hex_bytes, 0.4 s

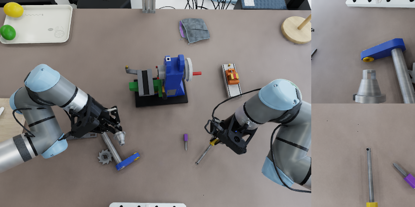R 227 725 123, -29 94 -19, -76 -10 64, 16. L -130 714 158, 53 80 -29, -82 39 -41, 22. Camera 774, 1 94 34, 100 -1 0

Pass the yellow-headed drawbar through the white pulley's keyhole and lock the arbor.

506BA158032764D95DFFC800800800800800800FFD
